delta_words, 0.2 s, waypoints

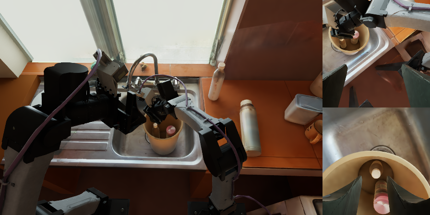R -52 777 469, -62 73 30, 44 0 90, 38. L -89 451 287, 65 51 55, 73 -25 -63, 84. Camera 872, -2 83 56, 100 2 0

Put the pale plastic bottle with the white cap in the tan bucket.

R right 10 up 58 away 3 tipaway 1 tipleft 1 open 26 L right 0 tipaway 0 open 1
